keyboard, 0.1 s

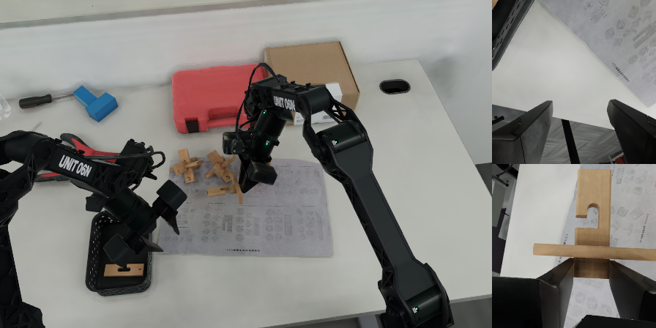R -5 823 505, -38 79 -48, -20 44 88, 28. L -166 810 361, 44 89 -10, 66 -25 70, 43. Camera 949, 0 83 56, 100 0 0

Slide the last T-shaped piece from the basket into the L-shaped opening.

R> x28 L> a7 f4 s2 k1 q3 j2
